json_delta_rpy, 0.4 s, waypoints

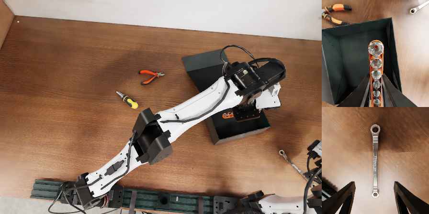R 144 -469 78, 14 16 -98, 68 -73 -2, 54. L 293 -218 159, 8 -36 -93, -98 -21 0, 17. Camera 8 32 803, 39 3 -92, 10 -100 1

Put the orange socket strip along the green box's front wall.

{"left": {"position": {"x": -8.0, "y": -16.2, "z": -31.6}, "rotation": {"roll": 1.2, "pitch": 3.3, "yaw": 8.0}, "grip": 0.00}}
